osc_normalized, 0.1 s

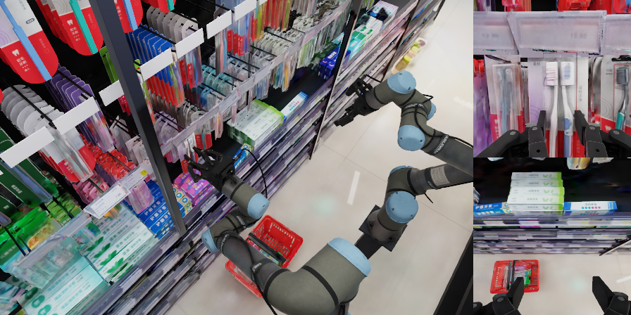R 379 -405 1079, 49 1 -87, 1 -100 -1, 88. L 670 143 1139, 100 -1 8, -1 -100 0, 40. Camera 112 540 2054, 38 -43 -82, -75 -66 0

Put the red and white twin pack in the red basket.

[0.000, 0.000, 0.000, 0.000, 0.000, 0.000, -1.00, -0.001, 0.000, -0.002, 0.000, 0.000, 0.000, 0.99]
